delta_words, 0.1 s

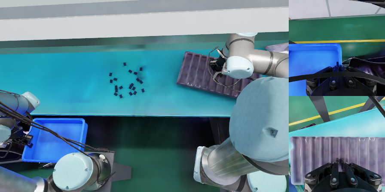R 285 799 438, 0 100 0, -95 0 31, 12. L -703 947 140, 6 94 -34, -100 7 3, 5. Camera 867, -9 92 39, 100 9 0

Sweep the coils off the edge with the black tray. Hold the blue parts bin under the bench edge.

R right 0 close 12 L right 106 up 1 away 44 tipaway 1 ccw 3 close 5
